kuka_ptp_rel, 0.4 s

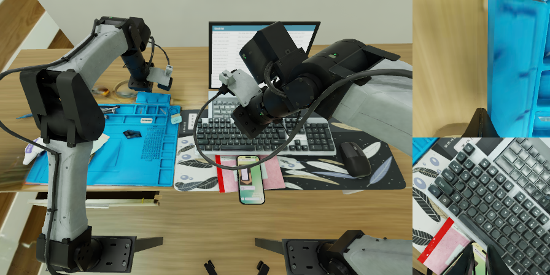R joints 36 90 80 -56 -4 -8, 294 -75 179, 29 28 -92, 70 -72 0, 12. L joints -9 147 137 -74 -1 85, 511 223 40, 10 1 -100, -99 8 -10, 0. Camera 55 0 564, 45 2 -89, 1 -100 -1

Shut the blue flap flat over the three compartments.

R: GRIP(11.5)
L: PTP_REL {A1 -0.31, A2 0.10, A3 2.14, A4 -5.46, A5 -0.03, A6 -0.39}
L: GRIP(0.5)
